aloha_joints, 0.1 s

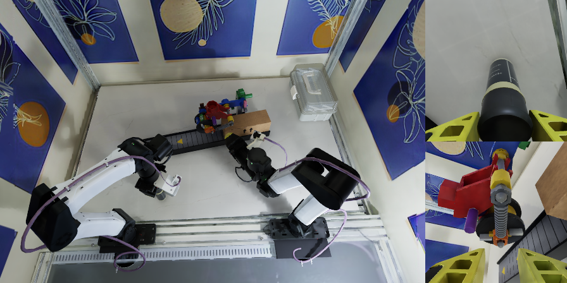R joints 43 87 16 66 15 72, 310 -76 156, 88 46 -10, 7 -34 -94, 25. L joints -38 70 51 -70 -1 73, 145 195 111, 1 1 -100, -94 35 0, 36. Camera -196 -23 941, 53 1 -85, -3 -100 -3
[-0.667, 1.225, 0.887, -1.230, -0.013, 1.275, 0.39, 0.758, 1.526, 0.286, 1.157, 0.263, 1.252, 0.27]

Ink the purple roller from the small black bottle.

[-0.668, 1.214, 0.911, -1.264, -0.008, 1.274, 0.28, 0.758, 1.526, 0.286, 1.157, 0.263, 1.252, 0.26]
